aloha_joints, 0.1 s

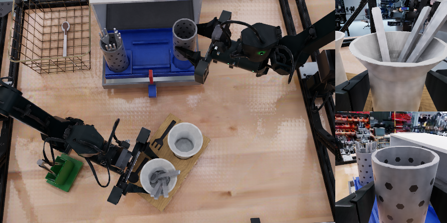R joints -1 87 22 57 27 0, 92 -79 175, 48 87 -11, 87 -48 7, 58. L joints -26 120 44 68 1 0, -235 9 109, -46 -88 -13, -89 46 0, 58. Camera -312 -15 791, 33 -1 -94, -7 -100 -1
[-0.461, 2.098, 0.768, 1.193, 0.015, -0.003, 0.72, -0.024, 1.510, 0.382, 1.002, 0.463, -0.002, 0.73]

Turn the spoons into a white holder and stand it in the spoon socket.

[-0.462, 2.114, 0.767, 1.210, 0.014, -0.009, 0.55, -0.035, 1.670, 0.338, 1.191, 0.445, 0.067, 0.55]
